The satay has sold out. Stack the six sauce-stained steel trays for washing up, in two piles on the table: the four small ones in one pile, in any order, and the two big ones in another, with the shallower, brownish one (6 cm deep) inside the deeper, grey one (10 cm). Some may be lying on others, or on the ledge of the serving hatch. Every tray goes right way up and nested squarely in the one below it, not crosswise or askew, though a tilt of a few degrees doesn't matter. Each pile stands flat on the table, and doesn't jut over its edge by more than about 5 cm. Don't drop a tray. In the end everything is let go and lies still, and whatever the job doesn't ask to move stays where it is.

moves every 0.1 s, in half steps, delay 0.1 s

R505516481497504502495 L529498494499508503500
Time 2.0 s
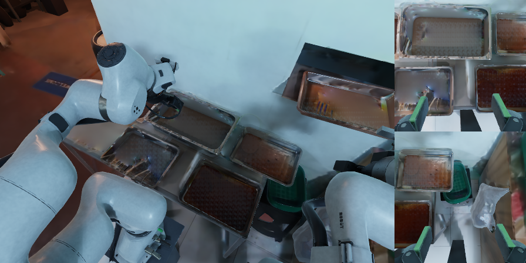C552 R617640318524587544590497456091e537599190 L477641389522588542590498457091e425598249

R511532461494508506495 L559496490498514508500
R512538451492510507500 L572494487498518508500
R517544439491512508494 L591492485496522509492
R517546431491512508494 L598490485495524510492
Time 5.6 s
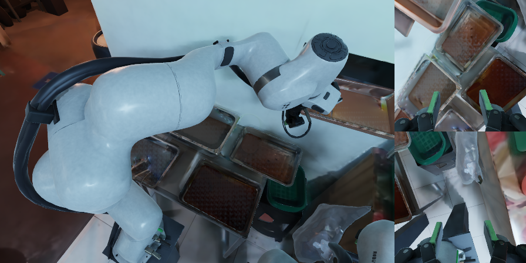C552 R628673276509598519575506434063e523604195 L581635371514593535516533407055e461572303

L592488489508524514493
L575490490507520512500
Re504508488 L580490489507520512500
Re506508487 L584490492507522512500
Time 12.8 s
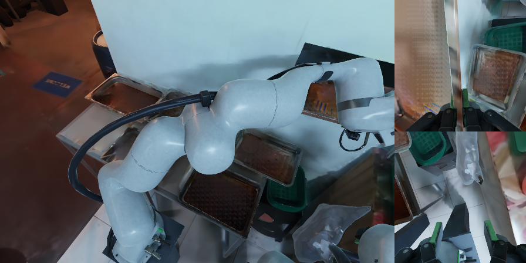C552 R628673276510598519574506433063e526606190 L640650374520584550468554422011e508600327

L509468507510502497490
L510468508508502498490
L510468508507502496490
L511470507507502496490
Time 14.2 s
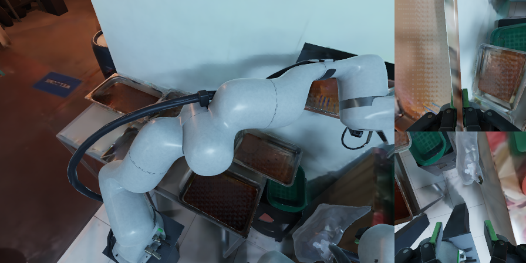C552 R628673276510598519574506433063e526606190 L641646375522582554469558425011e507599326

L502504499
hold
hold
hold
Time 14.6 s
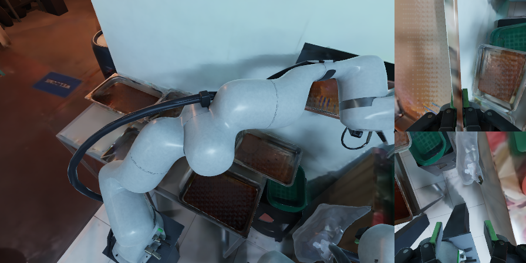C552 R628673276510598519574506433063e526606190 L642646375522582553468558425011e507599326

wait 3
L485500472
L470500446
L469502449
L449500438
L434500432
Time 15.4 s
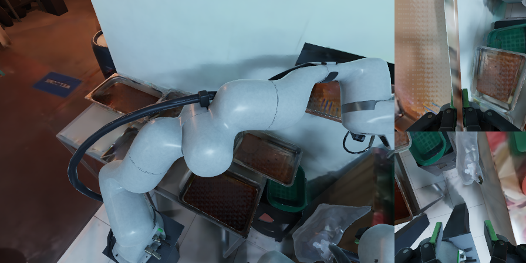C552 R628673276510598519574506433063e526606190 L641646367523582552466557425011e505596324

L420500425
L426500442
L415502444
L406504445
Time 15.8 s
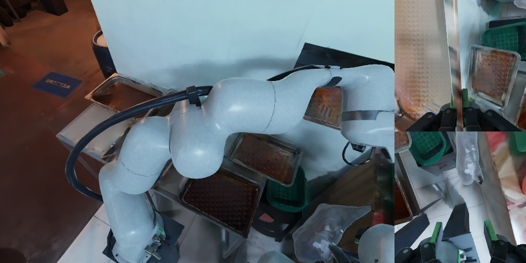C552 R628673276510598519574506433063e526606190 L635645359523582553466558426011e500590321

L397506438
L411506453
L403504455
L397504457
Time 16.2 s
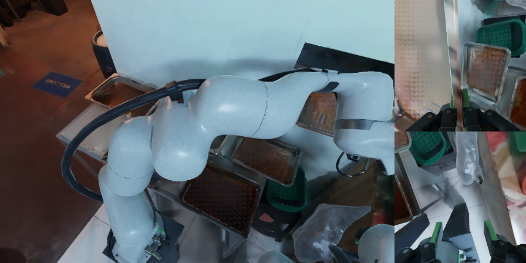C552 R628673276510598519574506433063e526606190 L626645350523582553465558426011e491583316

L387506451497496499490
L402504465
L396506467
L393508466498494497490
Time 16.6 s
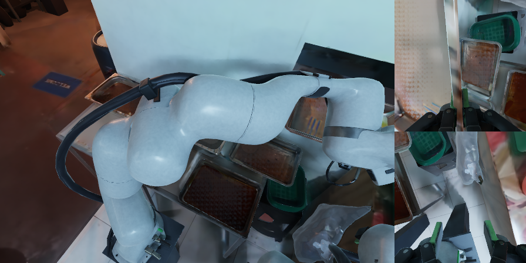C552 R628673276510598519574506433063e526606190 L616645343522582552464557426011e482578312

L383512461498494497490
L400510469500494496490
L396516474501494497490
L394526475500494496490
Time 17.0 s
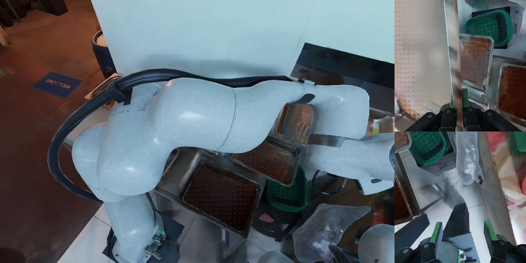C552 R628673276510598519574506433063e526606190 L606647338522583552463556426011e473574306

L386536473498496497490
L405528482498494497490
L407540493500494496490
L413552503500496496490
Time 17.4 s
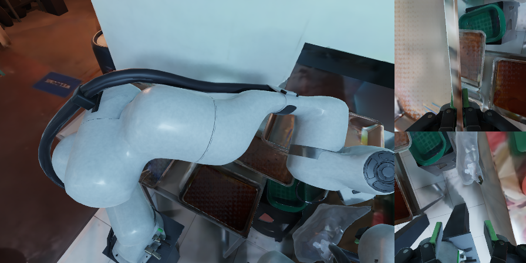C552 R628673276510598519574506433063e526606190 L597651334522583551462556426011e466572302

L413570506499496494490
L425556508497494495490
L422558507497494495490
L422556507499494494490
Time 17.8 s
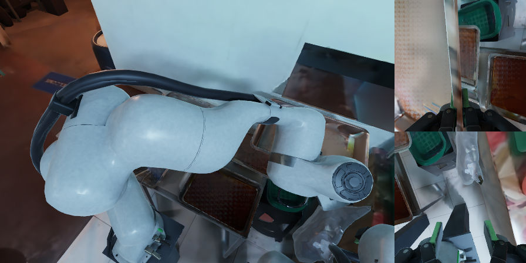C552 R628673276510598519574506433063e526606190 L589662334523583550460555427011e460572299

L417564506499494494490
L427548507500494496490
L425550508501494495490
L425550510503494493490
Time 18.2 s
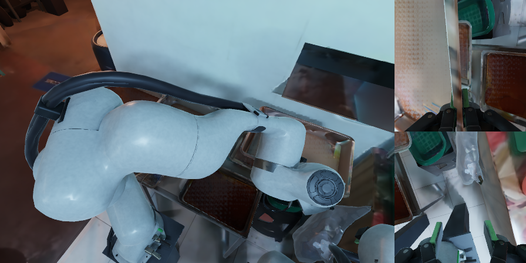C552 R628673276510598519574506433063e526606190 L582671333522584549459554426011e457571298

L420558511503494493490
L430544512503494493490
L428546513503494493490
L427548514503494493490
